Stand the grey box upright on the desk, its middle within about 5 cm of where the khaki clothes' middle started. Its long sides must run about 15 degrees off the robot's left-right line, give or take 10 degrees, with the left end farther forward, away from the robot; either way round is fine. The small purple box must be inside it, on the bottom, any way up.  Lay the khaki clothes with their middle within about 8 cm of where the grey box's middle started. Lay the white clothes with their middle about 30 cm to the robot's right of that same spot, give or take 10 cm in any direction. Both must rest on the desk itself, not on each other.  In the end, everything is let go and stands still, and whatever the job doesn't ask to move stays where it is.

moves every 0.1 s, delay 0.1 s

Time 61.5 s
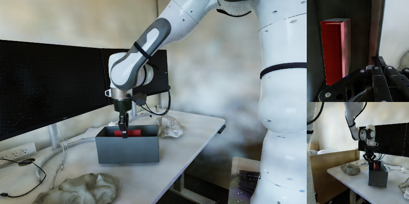C514 R466581424499600499507499400004e559458377

R478504520501472499496
R478504520501472499496
R478504520501472499496
R478503520501472499496
R478503520501471499496
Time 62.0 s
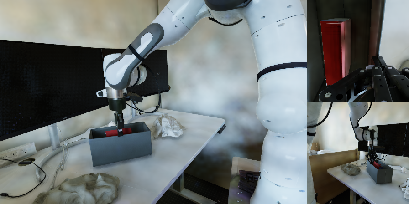C514 R459582431500600499543499410004e554463384

R477503520501471499496
R477503519501471500496
R477504519501472500496
R478505518501472500496
R482507515501476499496
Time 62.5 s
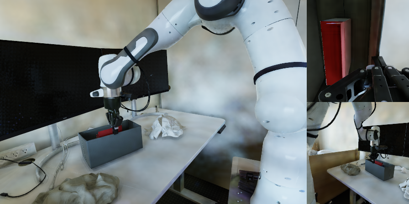C514 R452582437500600499571499430004e551467390

R485509512501480499496
R489513508501486499496
R492516505501492500496
R495518502501495500496
R496516501501497499496
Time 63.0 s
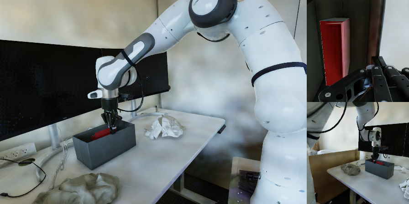C514 R450584440500600499579500439004e549471393

R497519500501497499496
R498522499
R499525499
R499528498
R499529498
R499529498
R499529498
R499529498500498500535
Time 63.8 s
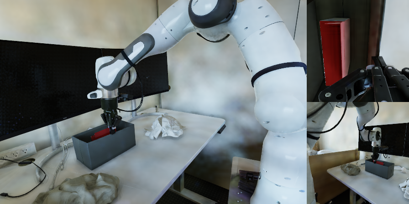C514 R449584440500600500579500439004e549471394

R499529498500498500535
R499529498500498500534
R498522499501498500525
R498511500502499500516
R499500500502500501507
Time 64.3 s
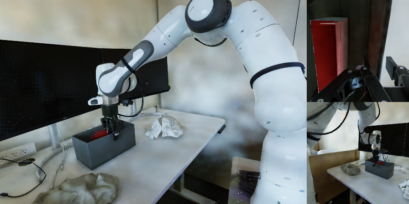C514 R450593440501600498581498441040e547474396

R499493500
R500492500
R502492499
R503493499
R503495498
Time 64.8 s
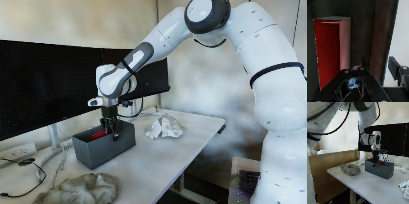C514 R448591440499600500581501441040e547474396

R504498497
R505501497
R505502498
R503502499
R502501500
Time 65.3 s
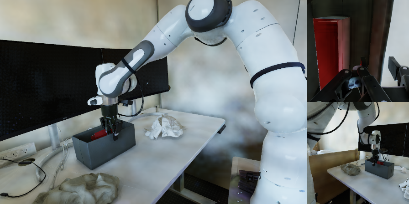C514 R449591439500600500580500441040e548473395

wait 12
R500488501
R500477501
R498456498500499500508
R496439494499499500508
R490434475498501501507
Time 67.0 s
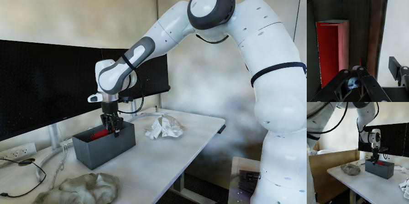C514 R450583440502600502580500440049e549470392

R485436458497502501500
R481445443497503502500
R478452434497504501500
R479465437497504501500
R481475442497504501500
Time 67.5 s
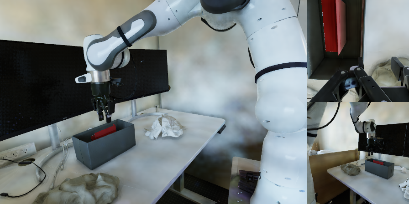C514 R444561423501600502579501438048e552463383

R483482448497504501500
R488490463497504501500
R488494463497504501500
R486496460496505501500
R484497453496506501500
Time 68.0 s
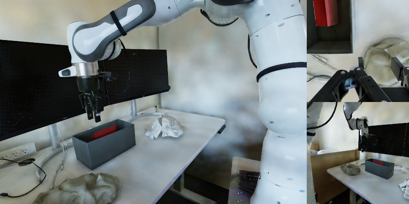C514 R440556407501600503575501434048e552461377

R486497459496505501500
R486497457497505501500
R485498456497505501500
R484498452497505501500
R487499461497504501500
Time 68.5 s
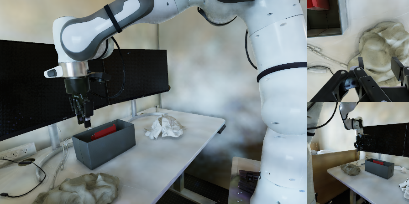C514 R436556394501600502572501430048e550461374

R486499462497504501500
R486499465497504501500
R486499466498504501500
R486500468498504501500
R486500473498503501500
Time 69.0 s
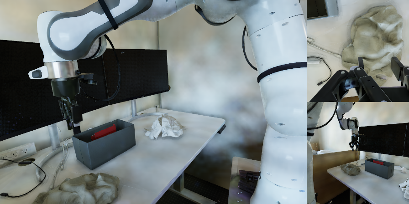C514 R433555381501600502569501427048e549461372

R488500482498502501500
R488500486
R488500488
R488500488498501501500
R487500487
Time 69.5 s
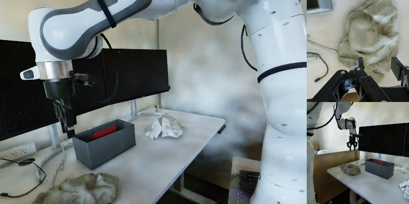C514 R432555376501600502567501426048e548461370

R486500486498502500500
R486500486
R486501487
R487502491
R487503494
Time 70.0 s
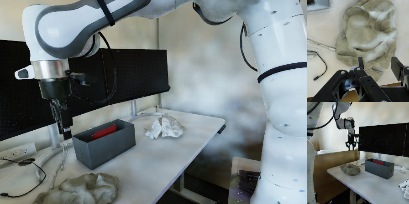C514 R431555372501600502566501425048e548461370

R488503496
R488503496
R488503496
R489503496
R492502497
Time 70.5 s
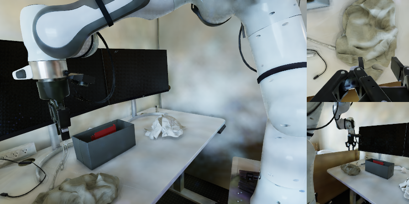C514 R430555372501600501566500425048e546462370

R495501498
R498500499
hold
R502498500
R503498500
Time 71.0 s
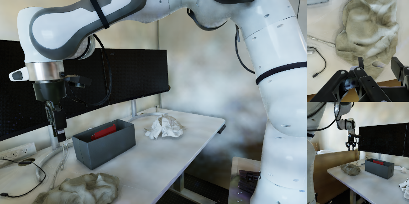C514 R428556371501600499566499425048e545463371

R503499501
R503499501
R503499501
R503499501
R503499501
R503499501
R503499501
R503499501
R503500501
R502501501
R502501501
R501501501
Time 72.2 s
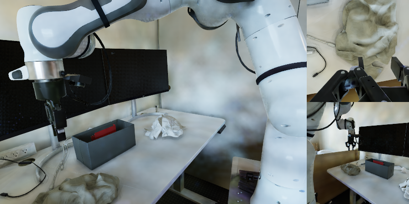C514 R428555371501600500566499425048e545463371

hold
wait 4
R499511500500497501500
R498521501500494501500
R497535502500490501500
R496546502499486501500
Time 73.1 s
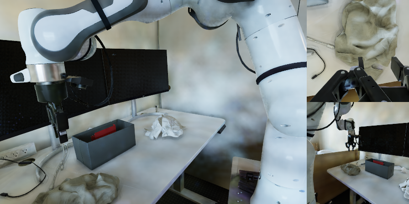C514 R429559372501600501568500426048e544464372

R493552502498484501500
R491556502498484501500
R490557502498483501500
R490556501498483501500
R490543499497486501500
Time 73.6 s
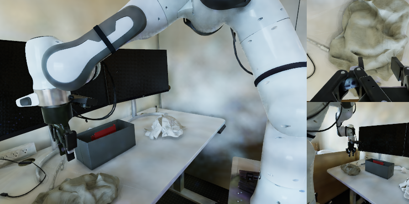C514 R430578373502600502580500440048e540468376

R489543499497486501500
R489544500498486501500
R489550500498484502500
R490541499498487501500
R490544498498488501500
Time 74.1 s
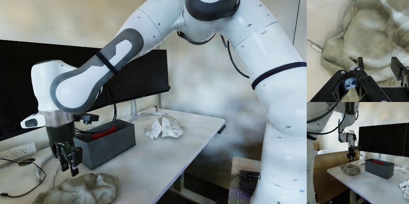C514 R430591374501600502587499451048e536473379

R489542498498489501500
R489536498498491502500
R489535497498493501500
R489532497498495501500
R489529497499496501500
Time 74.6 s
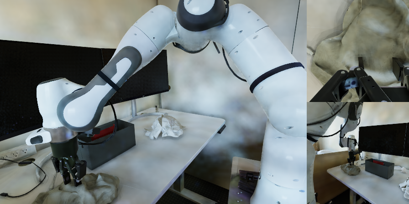C514 R430602374502600501590499457048e532478382

R488524497499497502500
R488522497499497502500
R488520497
R488521497
R489523497
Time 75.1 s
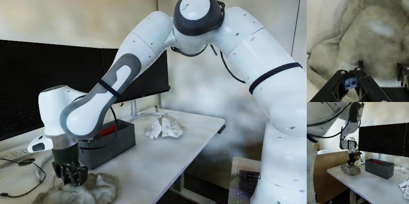C514 R430606374501600501591500459048e531480383

R489525497
R489527497
R490528497
R490527497498499500460
R490527497498499500460
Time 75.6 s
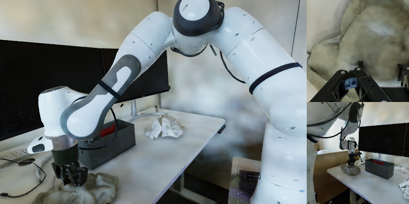C514 R429606374501600502591500459047e531480383

R490527497498499500460
R492528496498499500463
R493529496498499500473
R496529495498499499482
R498529494498499498490
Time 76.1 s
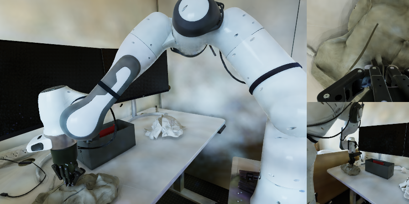C514 R427606375498600502591502459010e530481383

R498527494498500498490
R499527494498500498490
R499527494498500498490
R499527494498500498490
R499527494498500498490
R499527494498500498490
R499527494498500498490
R499527494498500498490
R499527494498500498490
R499527494498500498490
R499527494498500498490
R498527494498500498490
R498527494498500498490
R498527494498500498490
R498518494498500498490
R498509494498500498490
R499489494498500498490
R499469494498500498490
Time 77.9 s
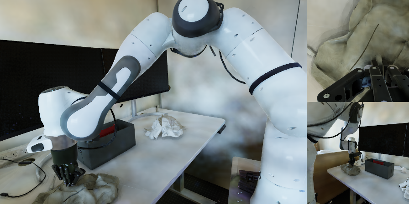C514 R427606375498600502591502459010e531479383

R499448494498500498490
R499432494497500498490
R499422495498499498490
R500419496498498498490
R500419496498498499490
